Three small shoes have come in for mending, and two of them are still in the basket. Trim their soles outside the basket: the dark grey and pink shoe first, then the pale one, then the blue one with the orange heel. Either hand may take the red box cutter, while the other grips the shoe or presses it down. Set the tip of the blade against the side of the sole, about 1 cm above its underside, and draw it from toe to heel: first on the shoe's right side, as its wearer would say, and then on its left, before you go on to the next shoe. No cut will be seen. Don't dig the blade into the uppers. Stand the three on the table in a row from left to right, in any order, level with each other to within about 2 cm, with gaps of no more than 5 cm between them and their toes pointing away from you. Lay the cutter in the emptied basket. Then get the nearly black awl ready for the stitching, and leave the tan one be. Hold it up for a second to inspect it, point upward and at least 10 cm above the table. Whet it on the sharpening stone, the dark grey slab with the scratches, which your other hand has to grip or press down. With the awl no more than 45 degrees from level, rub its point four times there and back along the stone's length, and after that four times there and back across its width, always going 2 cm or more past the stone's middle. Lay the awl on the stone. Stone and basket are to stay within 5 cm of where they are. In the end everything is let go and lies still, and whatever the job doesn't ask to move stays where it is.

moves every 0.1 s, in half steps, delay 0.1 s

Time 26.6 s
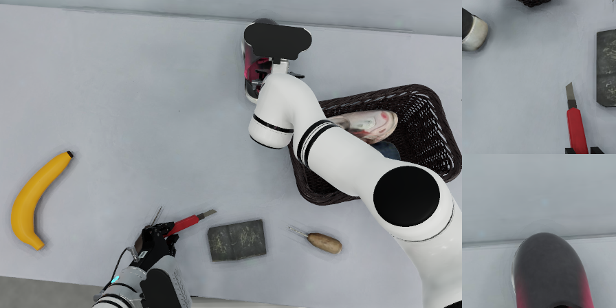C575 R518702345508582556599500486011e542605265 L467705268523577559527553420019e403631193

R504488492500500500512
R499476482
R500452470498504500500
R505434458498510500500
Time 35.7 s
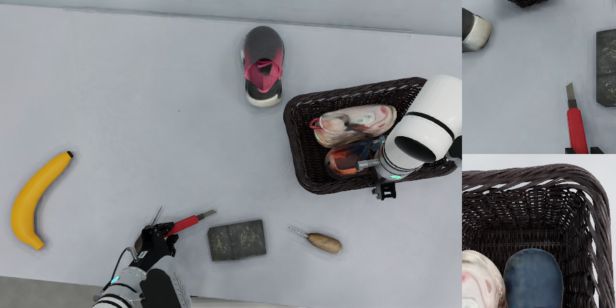C575 R560699290510599501516500401026e589592260 L467705268523577559527553420019e403631193

R500500500500500500495
hold
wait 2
R500500496
R502500492
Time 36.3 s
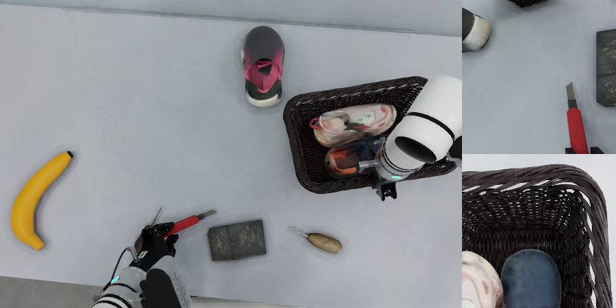C575 R560699290511599501516500401014e589592260 L467705268523577559527553420019e403631193

R503500482
R506500474
R506500470
R508500471
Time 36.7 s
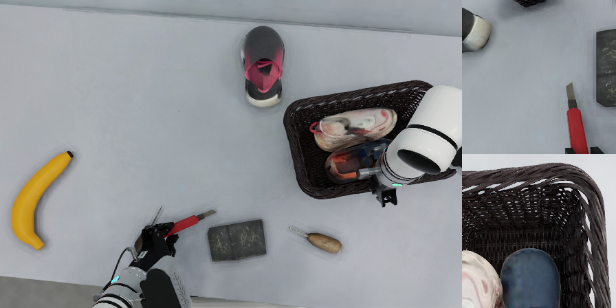C575 R560699286510599502516500401014e591592259 L467705268523577559527553420019e403631193

R507500478
R507500484
R503500490
R504500494
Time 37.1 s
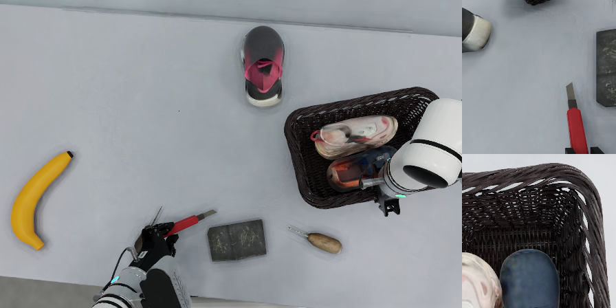C575 R561699283510599502516500401014e593591258 L467705268523577559527553420019e403631193

R504500496
R502500496
R502500496
R502500496
R502500496
R502500496
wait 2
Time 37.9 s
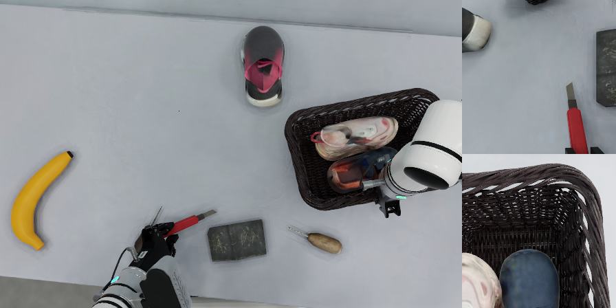C575 R561699283510599502516500401014e593591258 L467705268523577559527553420019e403631193

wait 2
R500500500500500500527
R500500500500500500527
R500500502502500500517
hold
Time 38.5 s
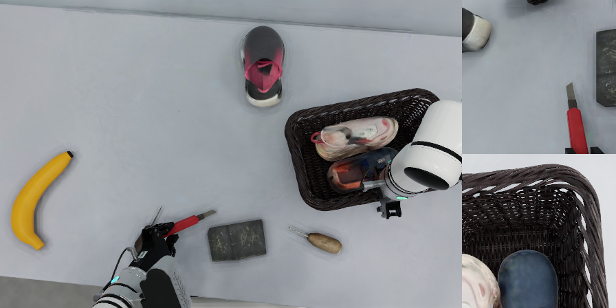C575 R561699282511599501516499401038e593591258 L467705268523577559527553420019e403631193

hold
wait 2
R500486502
R500472500
R496452506
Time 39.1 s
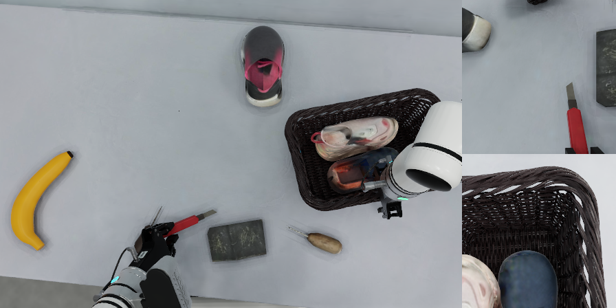C575 R561697282511599502516500401040e593590258 L467705268523577559527553420019e403631193

R494438508
R482452529500500496500
R471472544500500492500
R446490567501498488500
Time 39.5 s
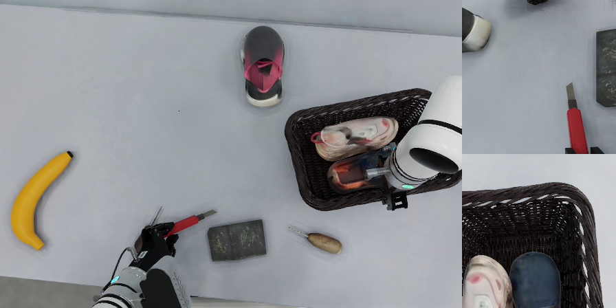C575 R559687287514599501515499401040e587585261 L467705268523577559527553420019e403631193

R433502580501498484500
R430504576501498486485
R436504564499500488485
R455504545500500492490
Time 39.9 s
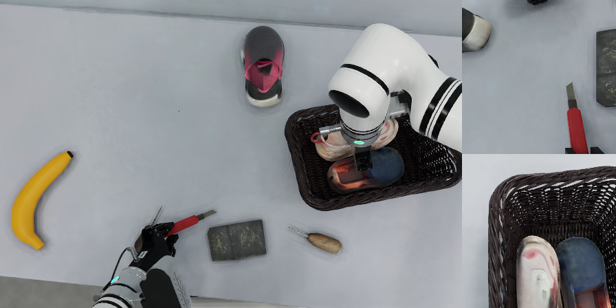C575 R549687301523597502516498401031e569588268 L467705268523577559527553420019e403631193

R466504528500500494500
R485502511
R490502501
hold
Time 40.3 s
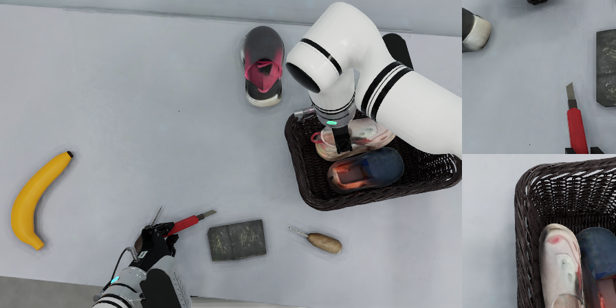C575 R543688307526597502516497401026e556591270 L467705268523577559527553420019e403631193

hold
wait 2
R504514500
R508530502498500500500
R512546499496500498500
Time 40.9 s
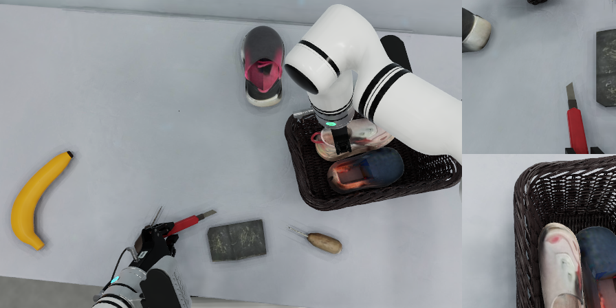C575 R544690307526596501516497401026e556592270 L467705268523577559527553420019e403631193

R514554499
R510546497
R510536495
R508528498
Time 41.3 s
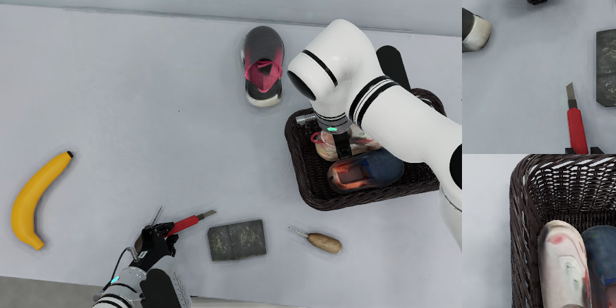C575 R546699307527596500515495401026e553598268 L467705268523577559527553420019e403631193

R506524498
R504518500
R504514500
R504510500
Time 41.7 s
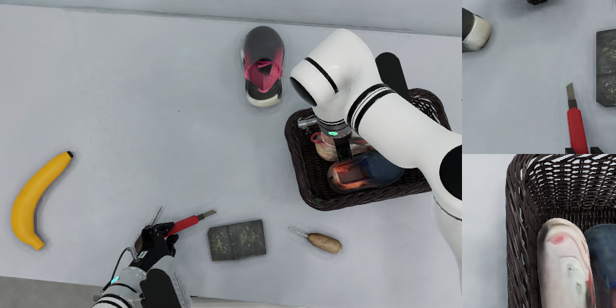C575 R547703307527596500515495401026e552601268 L467705268523577559527553420019e403631193

R502510500
R502506500
hold
hold
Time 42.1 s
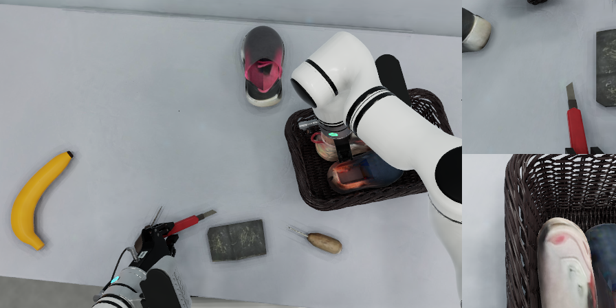C575 R548704307527596500515495401026e552602267 L467705268523577559527553420019e403631193

hold
hold
R500500500498500500475
R500500500500500500475
R496500498500500500487
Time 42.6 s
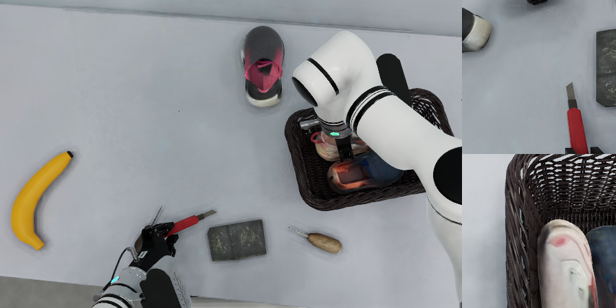C575 R548704307527596499515495401010e551602267 L467705268523577559527553420019e403631193

R500500500498498500495
hold
hold
hold
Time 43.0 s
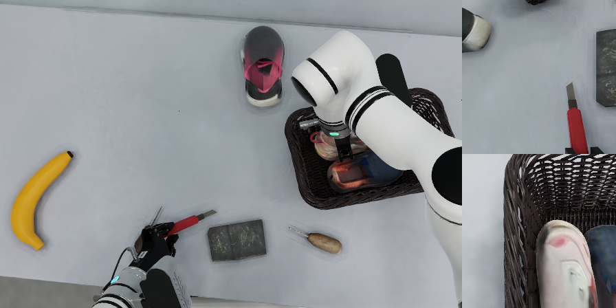C575 R548704307527596499515495401005e551602267 L467705268523577559527553420019e403631193

hold
hold
hold
hold
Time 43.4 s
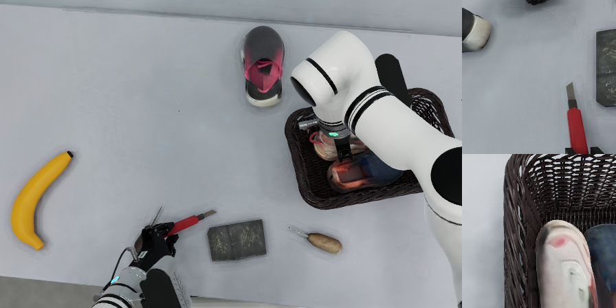C575 R548704307527596499516495401005e551602267 L467705268523577559527553420019e403631193

R500486500
R500472500
R500440500
R500414496502496502496
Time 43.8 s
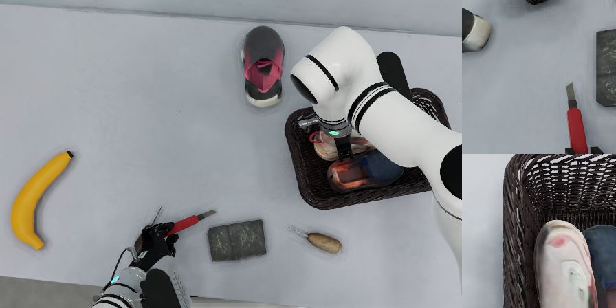C575 R547700306527596498515494401005e554599268 L467705268523577559527553420019e403631193

R492398474502480504496
R487396451500468506496
R470410442499456510496
R459422444499450510496
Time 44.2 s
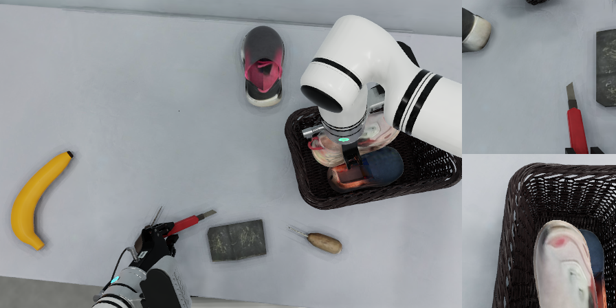C575 R542679296522598503536495407005e565584269 L467705268523577559527553420019e403631193

R430448468499446510496
R408468496501444510496
R387500517501444510496
R378522529499442510496
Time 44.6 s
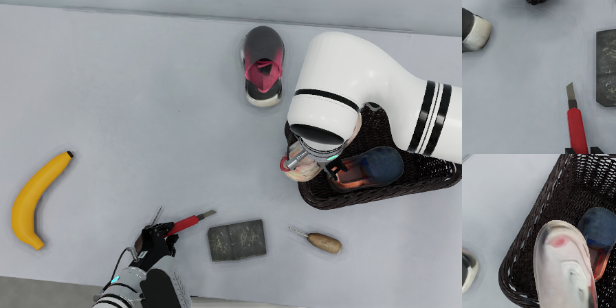C575 R528672293514599508567497426005e565579269 L467705268523577559527553420019e403631193

R390556531497442512496
R405582526497444512496e440570498
R439598514494454508496
R458604505492462508496
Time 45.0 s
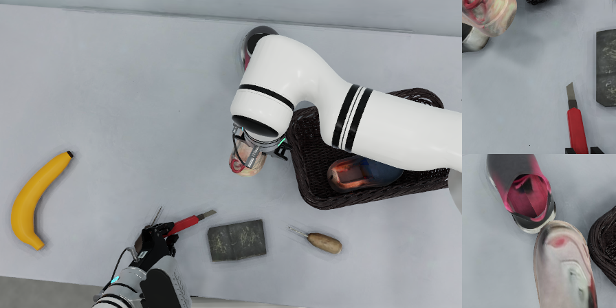C575 R507684300501599510593503462005e552588270 L467705268523577559527553420019e403631193

R478590503494474506496
R488572501494484504496
R492554500496488502496
R494544498498494502496
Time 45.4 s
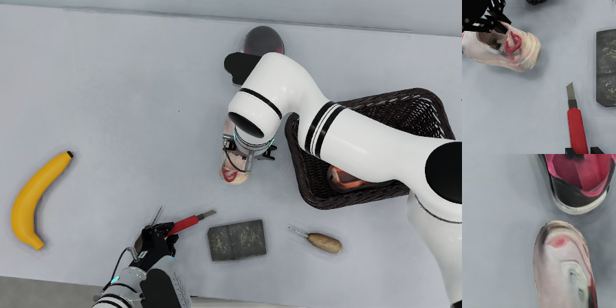C575 R502700301496600506598505482005e547600267 L467705268523577559527553420019e403631193

R494534498498496502496
R498528498
R498522498
R498518498500498500496
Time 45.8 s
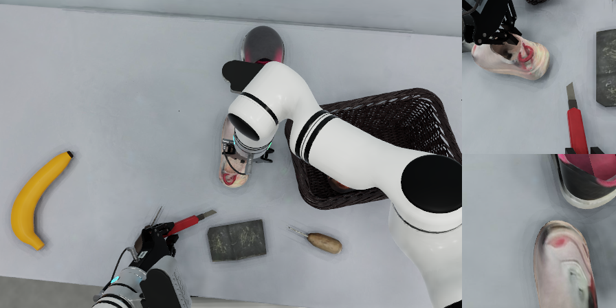C575 R501707301495600505599506484005e543604265 L467705268523577559527553420019e403631193

R500516500
R500514500
R502512500
R502510500
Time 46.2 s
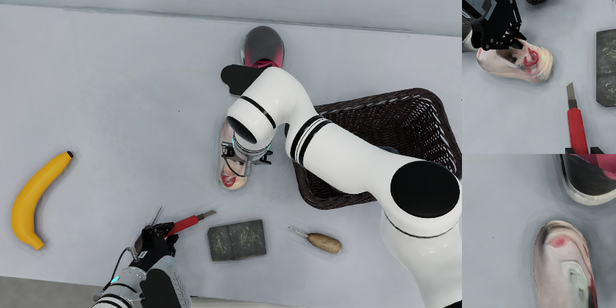C575 R501710301495600505599506485005e542606264 L467705268523577559527553420019e403631193

R502506500
hold
hold
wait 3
R500502500500500500514
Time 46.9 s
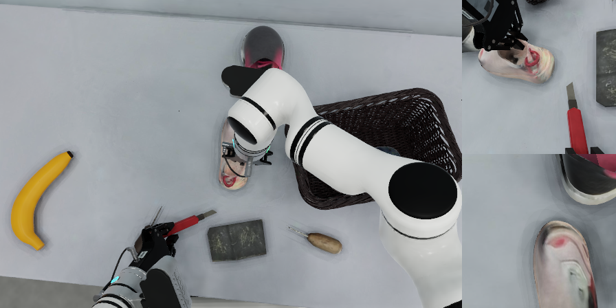C575 R501710301495600505599506485005e542606264 L467705268523577559527553420019e403631193

R500502500500500500511
R502488498500500500507
R504472498
R508458498504498502500
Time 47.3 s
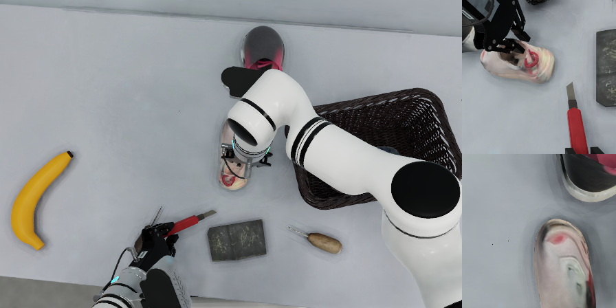C575 R501709300495600505599506485014e544605265 L467705268523577559527553420019e403631193

R512452497510496501500
R517466491522492505500
R519480487532488506500
R501492480536490500540
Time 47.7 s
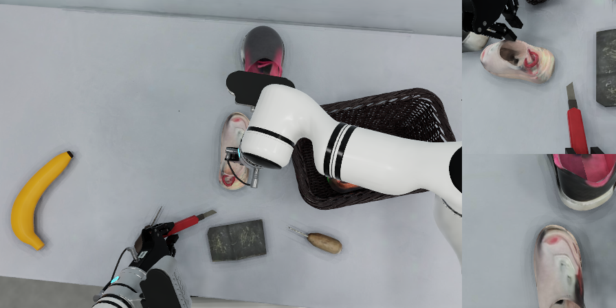C575 R503702299492598517599510488014e553600268 L467705268523577559527553420019e403631193

R479494485542496495540
R455490485531496490535
R447486487519498485516
R460486496517500491506
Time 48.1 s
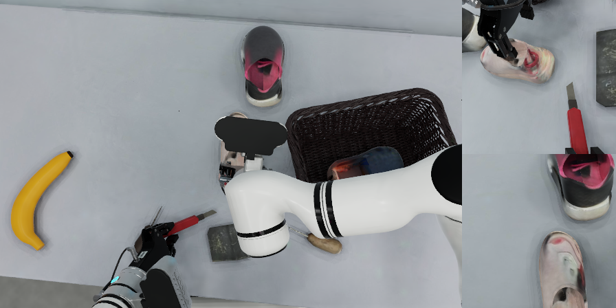C575 R500701296498592540599507490058e550601267 L467705268523577559527553420019e403631193

R476490493516498495500
R492496494508498496500
R494498496
hold
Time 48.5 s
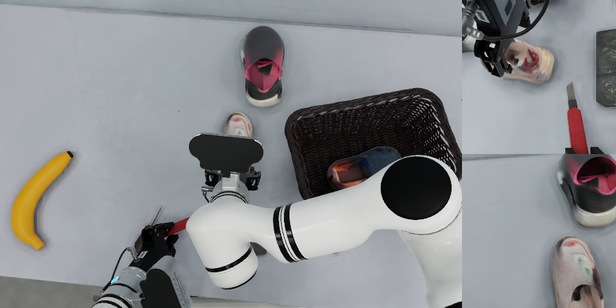C575 R496699295501588547599504491061e541602266 L467705268523577559527553420019e403631193

R500498504
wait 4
R500514508
R501528516
R501536516
R499536514
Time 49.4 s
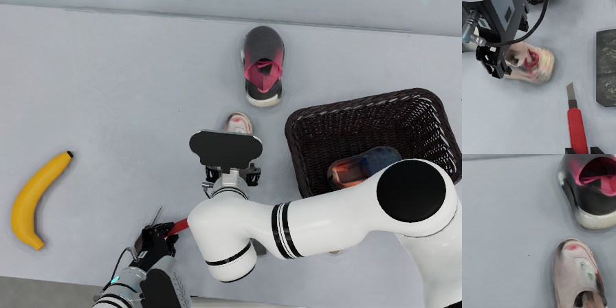C575 R496703298501588548599504491061e540604265 L467705268523577559527553420019e403631193

R499530510
R500524508
R500518506
R500514504
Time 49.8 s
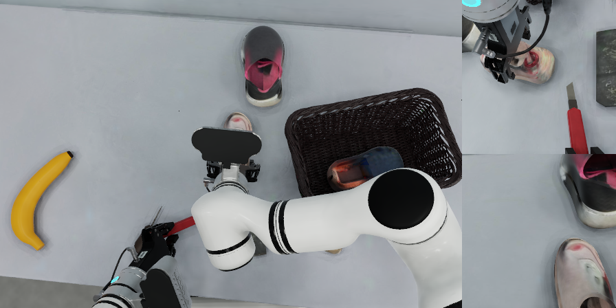C575 R496708300501588548599504491061e540607264 L467705268523577559527553420019e403631193

R498510502
R498510502
R500506500
hold
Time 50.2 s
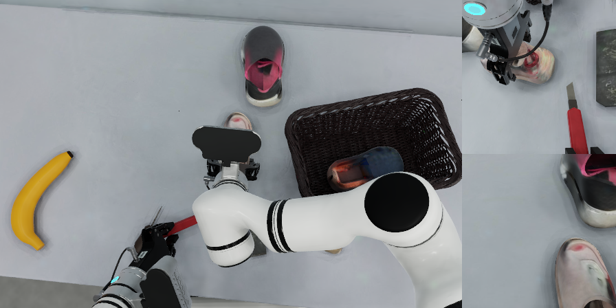C575 R496710301501588548599504491061e539608263 L467705268523577559527553420019e403631193

hold
hold
R500502498500500500460
R500502498500500500460
R500502498500500500460
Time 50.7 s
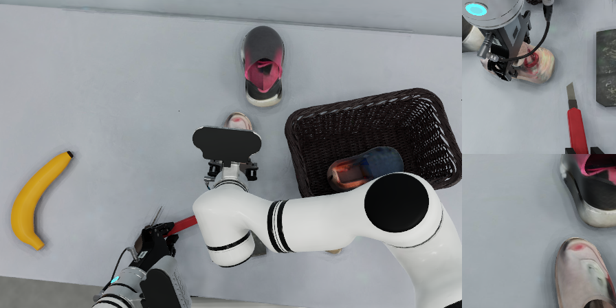C575 R496710301501588548599504491049e539608263 L467705268523577559527553420019e403631193

R500502500500500500460
R500500500500500500460
R498484498500502502490 L504502502
R498466498500504502490 L506504502
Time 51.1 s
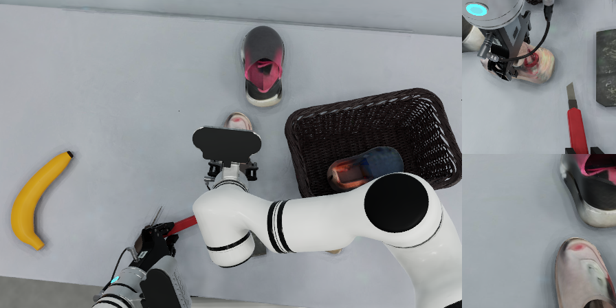C575 R496710301501588547599504490048e539608263 L467705268522578559527553420019e403631193

R494460504498520506490 L508502504
R490464505497534512490 L508500506
R486470503493546516490 L507496510
R484474501491556519490 L503492512
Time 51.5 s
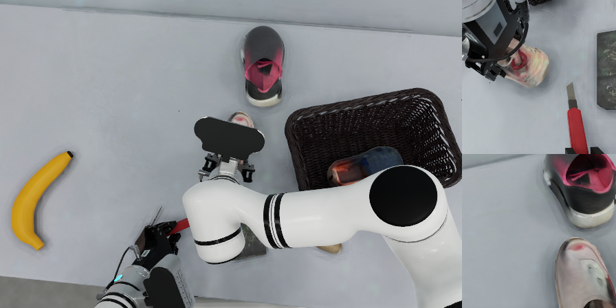C575 R494703300503590544595511472048e539605264 L468706268522578559527553420019e404632194

R484478503491560519490 L501488516
R484480499491558519490 L501486516
R486482501491558519490 L499482520
R486482503491558519490 L497480522
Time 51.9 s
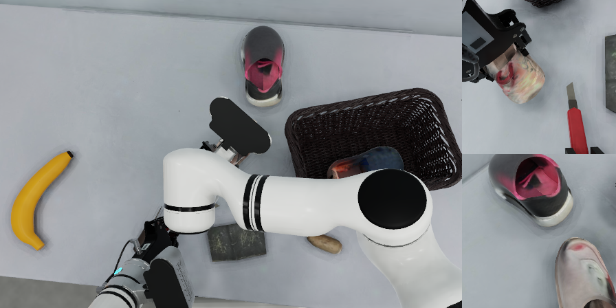C575 R490698300507594534567520429048e534604262 L468703272522578559527553420019e403633197

R490484507491558519490 L498478526
R492486506491558519490 L498478526
R494488506491560519490 L500478526
R494488504491560519490 L499478524
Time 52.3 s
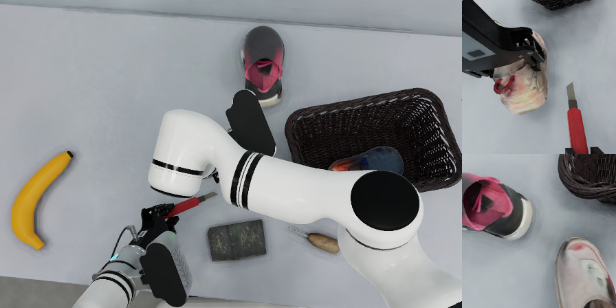C575 R488696301507597525532522408048e531603262 L468699276522578559527553420019e402633202

R496490504491558519490 L505488516500500498490
R496490504491558521490 L508500508
R498488504491560521490e515486511 L513520489
R498490504489558519490e519486513 L521532479e526516466
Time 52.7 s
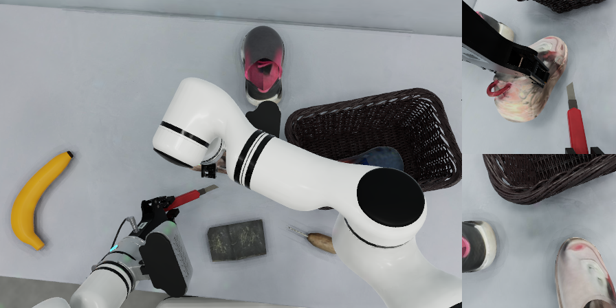C575 R487694301501599516485516402048e532602262 L468698278523577559527553420019e403633204

R498490508491556519490 L524546467
R496492506493554518490 L526552462
R498498500493542516490 L522548469
R498502502495534512490 L519538481498498500490
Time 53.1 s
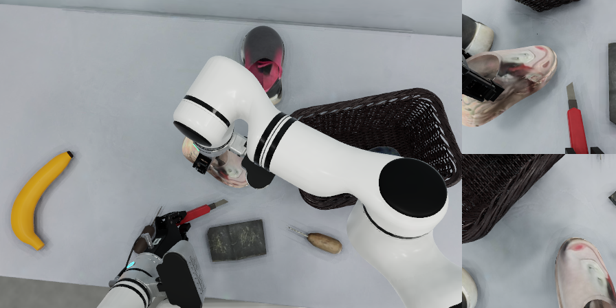C575 R486693301493599511446505416048e536602264 L473707272523577559527553420018e408636197

R500508502496522508490 L514524497
R498512502498510504490 L510514507
R500510502 L505508514
R498510500 L503504514
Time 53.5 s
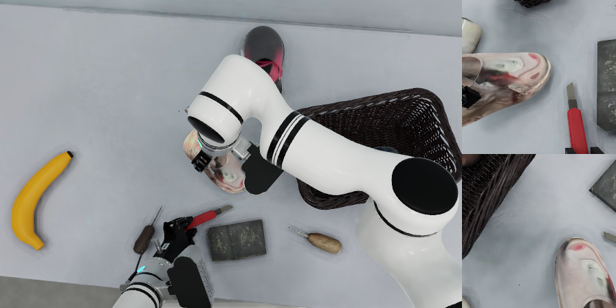C575 R486695301490599509434500425048e538604264 L475713272522578558527553419018e411638196

R500510500 L505500512
R500508502 L503500510
R500504502e500492504 L502500506
Re502490504
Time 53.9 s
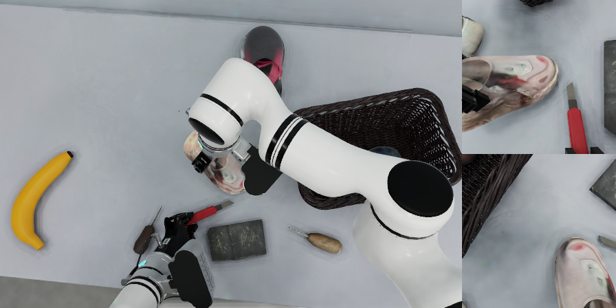C575 R486697301490599509434500425048e538604264 L475713273522578558528552419018e412638198

hold
hold
hold
hold
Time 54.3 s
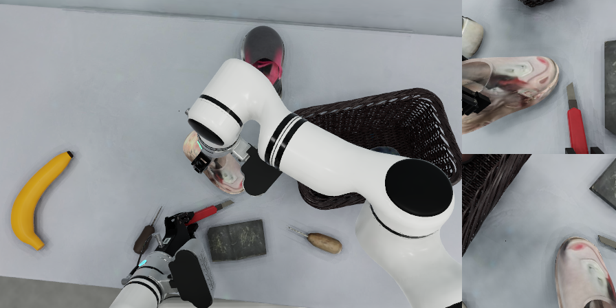C575 R486697301490599509434500425048e537603264 L475713273522578558528552420018e412638198

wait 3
L498498506
L499494510500498502490
L499492512
L503492512500496500490
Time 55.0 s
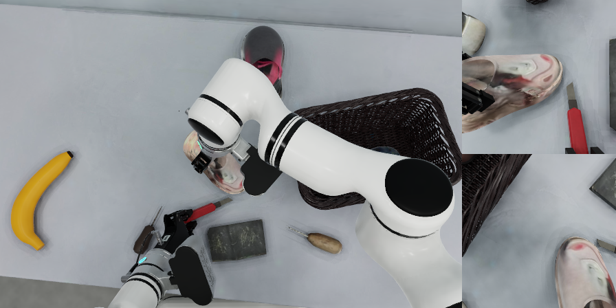C575 R486697301490599509434500425048e537603264 L475713275521578559528553420018e412639199

L501494512
L503494510
L493490510496506502490
L485486511494510504490e469488546
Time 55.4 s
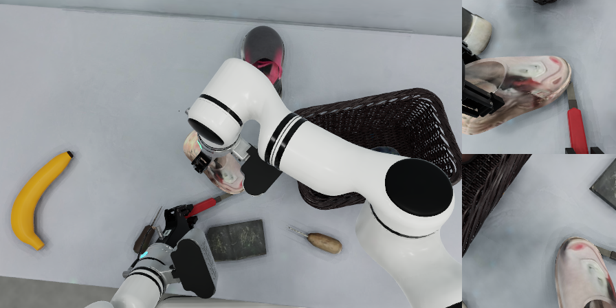C575 R486697301490599509434500425048e537603264 L475711277520579558528552419018e413639202

L481482517496510506490
L483482519494512506490
L485482523494512504490
L486480527494512504490
